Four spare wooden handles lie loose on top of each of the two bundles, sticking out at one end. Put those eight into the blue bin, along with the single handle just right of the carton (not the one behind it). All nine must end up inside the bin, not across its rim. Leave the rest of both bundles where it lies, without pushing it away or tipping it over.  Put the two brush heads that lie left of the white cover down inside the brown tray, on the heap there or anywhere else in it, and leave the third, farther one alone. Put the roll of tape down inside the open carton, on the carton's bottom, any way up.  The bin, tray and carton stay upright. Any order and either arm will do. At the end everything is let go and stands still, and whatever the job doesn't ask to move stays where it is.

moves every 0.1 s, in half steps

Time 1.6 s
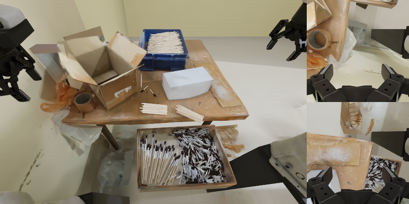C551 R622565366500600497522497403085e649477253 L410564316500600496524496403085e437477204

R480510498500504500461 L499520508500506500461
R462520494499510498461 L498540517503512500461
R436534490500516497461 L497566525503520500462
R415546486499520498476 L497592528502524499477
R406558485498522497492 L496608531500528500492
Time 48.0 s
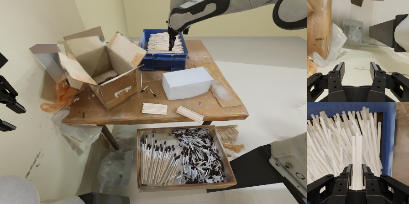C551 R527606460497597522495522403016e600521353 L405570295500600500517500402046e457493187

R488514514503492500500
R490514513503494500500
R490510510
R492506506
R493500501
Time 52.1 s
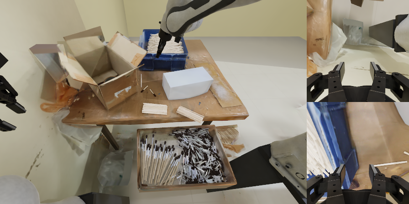C551 R504601431471594515481510402042e602505344 L405570295500600500517500402046e457493187

R447516443491514525500
R455512456493512521500
R463508466494510518500
R467504475495510517500
R469502481497508515500
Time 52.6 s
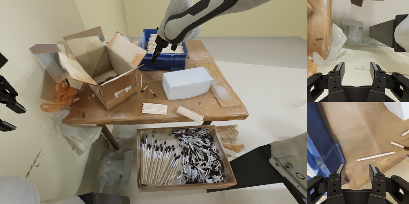C551 R497605422463592513476504403042e601504343 L405570295500600500517500402046e457493187

R473500486497508512500
R478498492497508512500
R479498493497508512500
R478498495497506512500
R478500492497506512500
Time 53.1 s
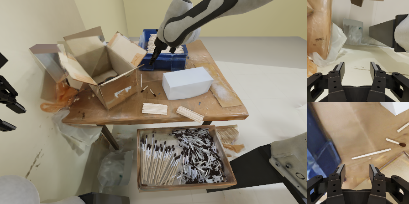C551 R495606419461591512474501403042e601504343 L405570295500600500517500402046e457493187

R475500491497506512500
R479500496497506510500
R483498501499506508500
R484496505499506508500
R485496507499506508500
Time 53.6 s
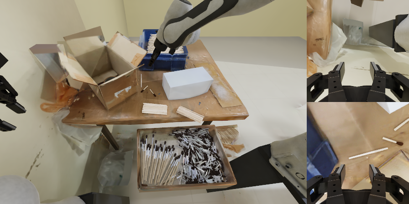C551 R494607417459591511474500404042e601504343 L405570295500600500517500402046e457493187

R485496507499504508500
R485496507501504507500
R488498507501504507500
R491502507
R494504505
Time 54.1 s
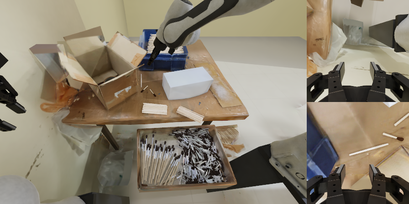C551 R492605418457589512472500404042e602504343 L405570295500600500517500402046e457493187

R495506504
R497504502
R497500502
R497498502
R497496502
R498498504
R498498504
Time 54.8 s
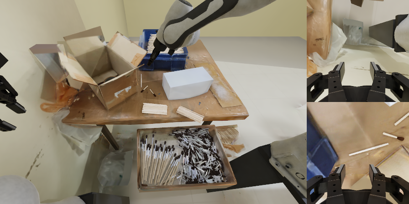C551 R492606418456589512471499404042e602505343 L405570295500600500517500402046e457493187

hold
hold
hold
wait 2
R498514494500510500492
R493526488501520502492
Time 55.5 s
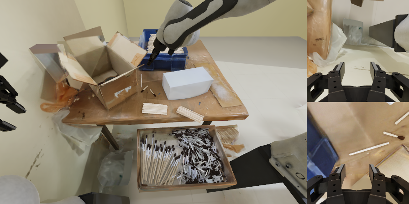C551 R492606418456589513469498405038e601505343 L405570295500600500517500402046e457493187

R489540480504532505492
R489554470505540506500
R493560462507544509500
R499560460509546511500
R498550466507546512500
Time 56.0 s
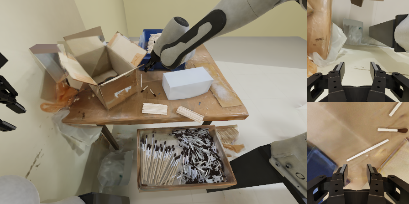C551 R488617413455586526447497416034e592508338 L405570295500600500517500402046e457493187

R497538474506544511500
R498522484505536509500
R495510494505530509500
R494502499503526508500
R495500504503524508500
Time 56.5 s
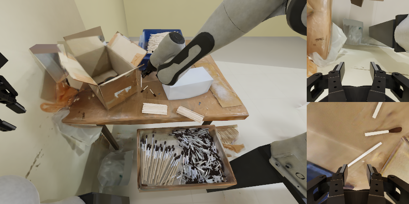C551 R485623408457583535432496427034e582511330 L405570295500600500517500402046e457493187

R495498507503522508500
R497494510502516506500
R493494511502514506500
R490494513502516506500
R488494514505518506500
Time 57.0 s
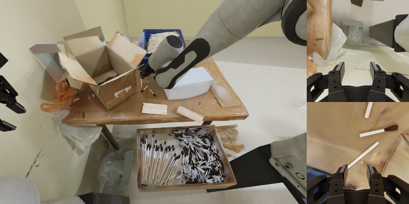C551 R483625407458583538426494433034e579513326 L405570295500600500517500402046e457493187

R489494512504514505500
R492492509504510505500
R496490511504506505500
R502488516504506505500
R504486518504506505500
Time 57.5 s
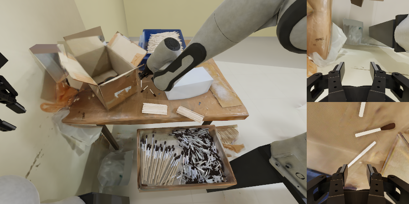C551 R482626407459582540424493435034e577514324 L405570295500600500517500402046e457493187

R502486516502506503500
R502488512
R499492506
R499496498
hold
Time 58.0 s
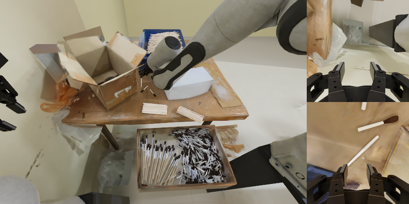C551 R482624409459581541423493437034e576514324 L405570295500600500517500402046e457493187

hold
hold
R504502502
R504502502
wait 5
R495514507
R487528516
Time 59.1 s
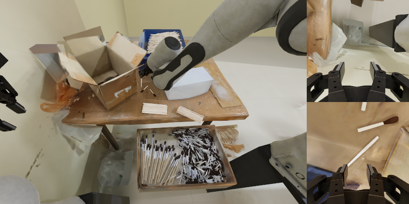C551 R482625409459581542423493437034e576515324 L405570295500600500517500402046e457493187

R481538521
R476542527
R474536526
R476530524e485548510
R476522521e486540508
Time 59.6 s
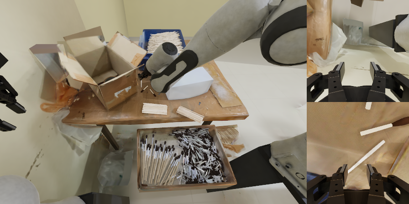C551 R480631412459581542422493437034e574521325 L405570295500600500517500402046e457493187

R477518516
R478512507
R481512508
R483512508
R483512508
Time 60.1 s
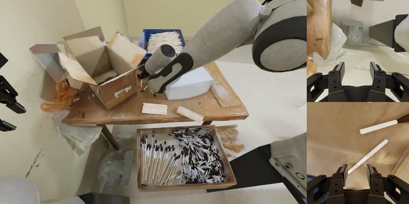C551 R478634413459581542422493437034e572526326 L405570295500600500517500402046e457493187

R486510508
R489508509
R491506507
R493504508
R493502508
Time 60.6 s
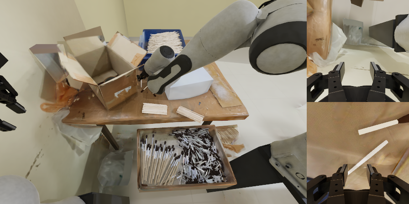C551 R477635414458580542423493437034e572527326 L405570295500600500517500402046e457493187

R495500507
R495500507
R495500507
R495500504
hold
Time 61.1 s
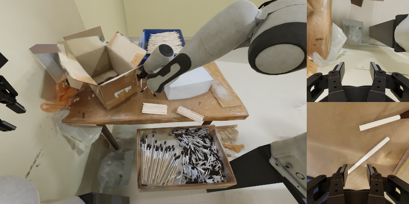C551 R477635415459581542423493437034e572528327 L405570295500600500517500402046e457493187

hold
R499502496
hold
hold
hold
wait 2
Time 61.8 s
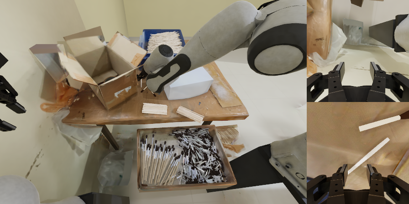C551 R477635415459581541423493437034e572528327 L405570295500600500517500402046e457493187

R502498499500500500466
R502498499500500500466
R502498499500500500466
R503494498500500500481
R505496496500500500495
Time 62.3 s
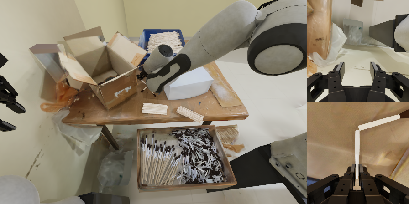C551 R476635415459581542423493437005e572528327 L405570295500600500517500402046e457493187

R506496498500500500494
R506496498500500500494
R506496498
R506496498
R506496498
R506496498
R506496498
R506496498
R506496498
R504496499
R503496498
hold
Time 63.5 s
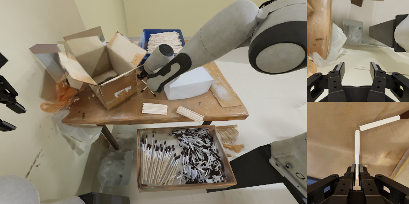C551 R477635415459581541423493437005e572527327 L405570295500600500517500402046e457493187

hold
hold
hold
hold
R507482492
R514462486
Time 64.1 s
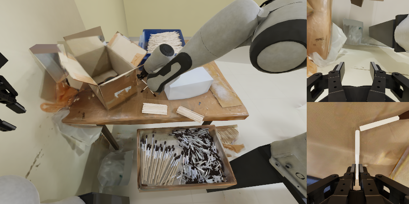C551 R477634414459581542423493437005e573526327 L405570295500600500517500402046e457493187

R528440478501504502494
R540422473500506503494
R551414475501510507494
R562414479499514511494
R569420494500514513494
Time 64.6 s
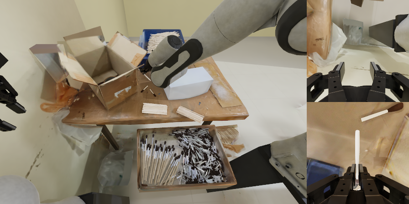C551 R483620412456578545421490440005e577514324 L405570295500600500517500402046e457493187

R570426508500514513494
R566434529500510510494
R562436546501508507494
R554440559502502503494
R549442565504500502494
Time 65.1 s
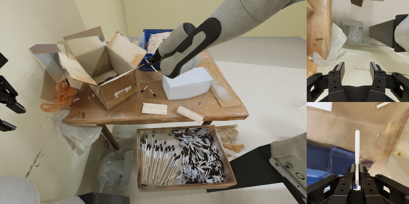C551 R495607419454574549418486444005e586503326 L405570295500600500517500402046e457493187

R542446569506496498494
R540450570505494496494
R537454573505492493494
R536456574502490493494
R533458581502490493494
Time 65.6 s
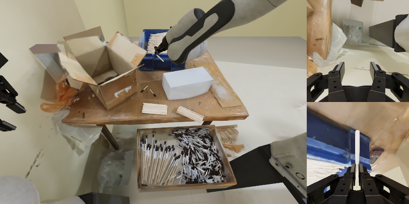C551 R503596431453572551420490441005e594499331 L405570295500600500517500402046e457493187

R533460586502490493494
R532468592501492492494
R533474594501492492494
R533484596500492490494
R533492599498492491494
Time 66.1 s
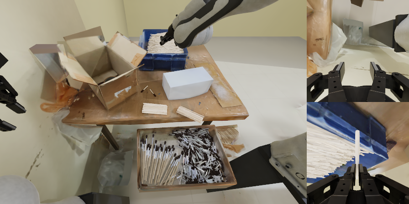C551 R512589446454573550423495436005e602498338 L405570295500600500517500402046e457493187

R532504602497492490494
R533516606495494491494
R533528609495494491494
R533538609494494492494
R533546609494494492494
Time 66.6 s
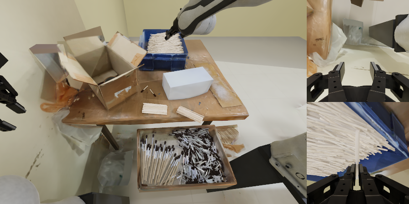C551 R520588461456577546426498433005e607503345 L405570295500600500517500402046e457493187

R533550609494496492494
R531558603494496492494e494596561
R526560594494498492494
R517556579495498494494
R508556562
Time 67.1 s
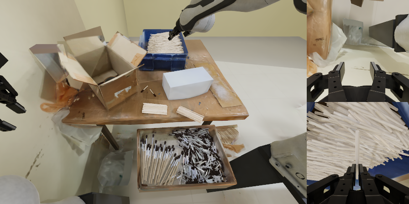C551 R527595474458580543428499431005e609513353 L405570295500600500517500402046e457493187

R506554549
R505552539
R506548533
R507538528
R506534526
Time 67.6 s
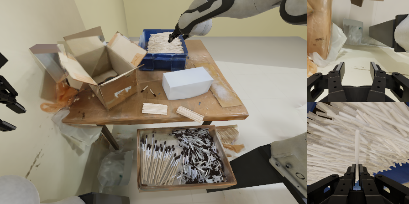C551 R527601478458580542428499430005e608520356 L405570295500600500517500402046e457493187

R505534522
R505536519
R504538518
R504536518
R503528520
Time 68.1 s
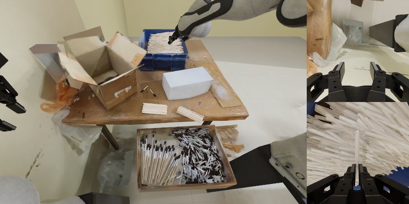C551 R527604478458581542428499430005e608521357 L405570295500600500517500402046e457493187

R503522520
R502520519
R502518519
R504520518
R502516516
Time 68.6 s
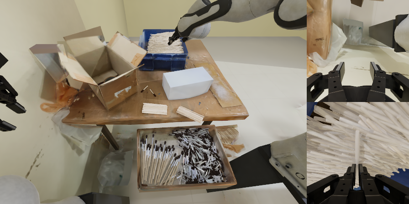C551 R527606479458581542428499430005e607523357 L405570295500600500517500402046e457493187

R502510516
R502500512
R501492507
R498490501
R498494497
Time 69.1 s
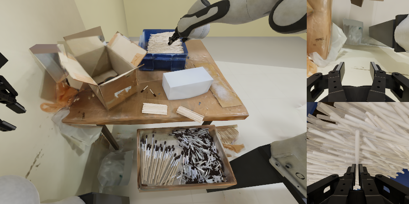C551 R528607481458581542428499431005e607526358 L405570295500600500517500402046e457493187

R498498494
R499500493
R501502494
R503502495
R503500495
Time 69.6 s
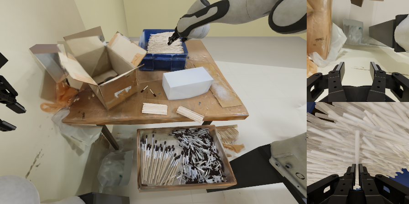C551 R527607481458581542428499431005e607526358 L405570295500600500517500402046e457493187

R505500496
R503500495
R503500495
R502500496
R502498496
R503496498
R502496499
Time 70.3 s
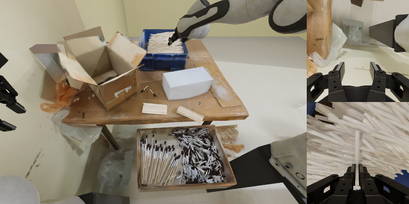C551 R527607480459581542428499431005e607526358 L405570295500600500517500402046e457493187

R502496499
hold
hold
hold
hold
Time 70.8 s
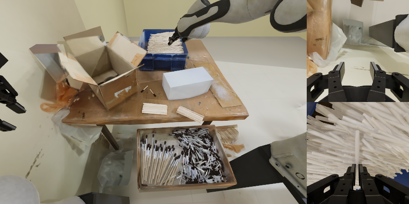C551 R528607480459581542428499431005e607525358 L405570295500600500517500402046e457493187

hold
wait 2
R500500503500498500536
R500500503500498500536
R500500503500498500536
R500500503500500500525
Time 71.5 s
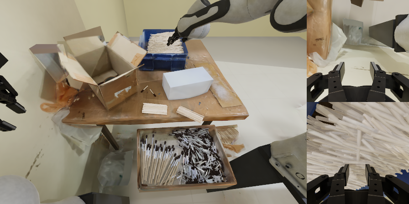C551 R528607480459581542428499431035e607525358 L405570295500600500517500402046e457493187

R500500503500500500513
hold
hold
hold
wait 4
R498480497
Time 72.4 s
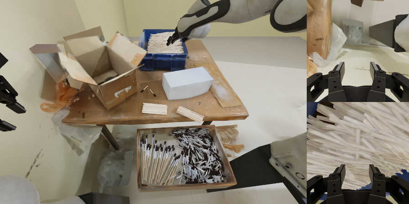C551 R528607480459581542428499431042e607524358 L405570295500600500517500402046e457493187

R497460492500498500500
R492448468500496497500
R487442442501492494500
R483456411499490493500
R482472387498488491500
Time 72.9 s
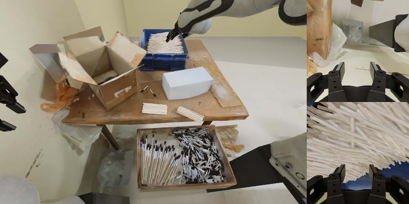C551 R525598477459581542430502428042e607518355 L405570295500600500517500402046e457493187

R484486377498488491500
R487494375501488492500
R491500377501488492500
R496502378503488490500
R497502380501488492500
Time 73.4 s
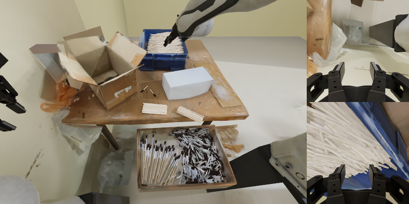C551 R520598458459582539437505423042e607506347 L405570295500600500517500402046e457493187

R495502381501488492500
R496504383502488493500
R495504384502490493500
R496506386502490493500
R495506387502490493500
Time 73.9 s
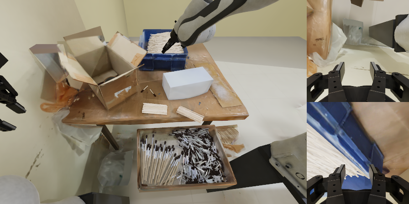C551 R516599439459584536444508418042e606498340 L405570295500600500517500402046e457493187

R494506390501492492500
R495508394498494491500
R494508395496498488500
R492508399493500488500
R487508400489502486500
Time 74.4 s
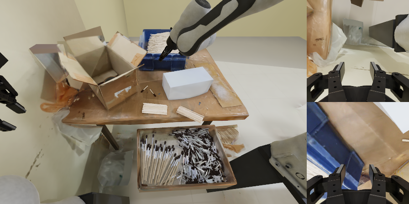C551 R510602421462587532448509415042e603493332 L405570295500600500517500402046e457493187

R486510402486502483500
R483510404482506481500
R482510407481508479500
R478510411480510478500
R471510416479512476500
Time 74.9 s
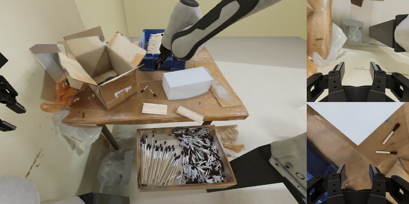C551 R505605403474594522446505416042e598491325 L405570295500600500517500402046e457493187

R466516422479514476500
R460522427479514476500
R460538440481512479500
R461552454484510482500
R469556471489510486500
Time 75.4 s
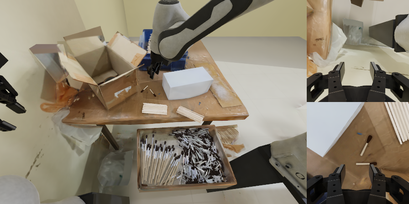C551 R499609388488599510441501420042e593494322 L405570295500600500517500402046e457493187

R476558486493508491500
R481552495495506494500
R486542498496504495500
R489534499
R490524497
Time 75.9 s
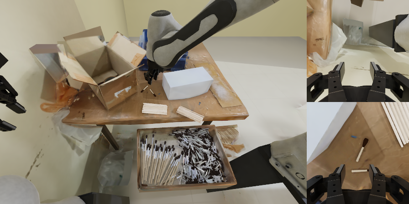C551 R497617387491599508439501421042e588499324 L405570295500600500517500402046e457493187

R490520497
R492520499
R490522500
R490526500e478520495
R490522500
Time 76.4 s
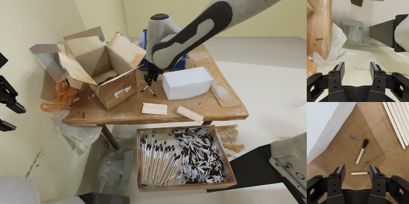C551 R497620387493599508439502421042e587501324 L405570295500600500517500402046e457493187

R490518500
R488512497
R488508497
R489504499
R492504499
